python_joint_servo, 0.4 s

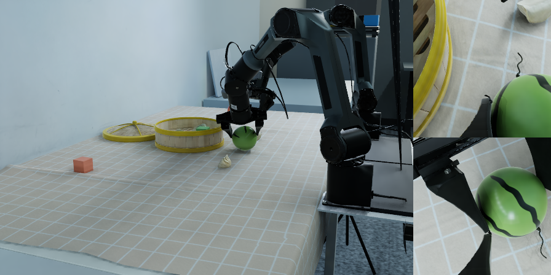R joints 17 101 -63 48 49 -85, 324 -79 97, 9 61 -79, 95 -28 -11, 78. L joints -31 111 -67 -58 37 86, 319 -23 57, 8 -64 -77, -96 -25 10, 71. Camera -70 1241 368, 36 -90 -24, -93 -37 -1
right.servo_j([0.290, 1.769, -1.101, 0.835, 0.862, -1.484])
right.gripper.move(0.078)
left.servo_j([-0.545, 1.945, -1.169, -1.015, 0.638, 1.504])
left.gripper.move(0.071)

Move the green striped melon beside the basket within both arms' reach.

right.servo_j([0.285, 1.742, -0.999, 0.922, 0.823, -1.599])
left.gripper.move(0.065)
